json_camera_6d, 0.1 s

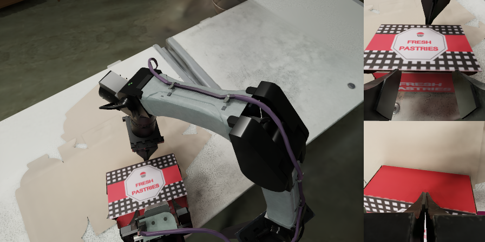R -99 92 629, -16 52 84, 94 -17 28, 0. L -60 195 527, -28 -69 67, 96 -26 14, 78. Camera 685, 0 -46 -89
{"right": {"position": [-0.099, 0.092, 0.629], "rotation": [-0.289, -0.839, 0.461, 0.944, -0.170, 0.282], "gripper": 0.000}, "left": {"position": [-0.060, 0.195, 0.527], "rotation": [-0.081, -0.676, -0.732, 0.955, -0.263, 0.137], "gripper": 0.078}}

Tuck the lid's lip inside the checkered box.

{"right": {"position": [-0.099, 0.092, 0.629], "rotation": [-0.289, -0.839, 0.461, 0.944, -0.170, 0.282], "gripper": 0.000}, "left": {"position": [-0.059, 0.196, 0.527], "rotation": [-0.071, -0.680, -0.730, 0.956, -0.255, 0.145], "gripper": 0.078}}
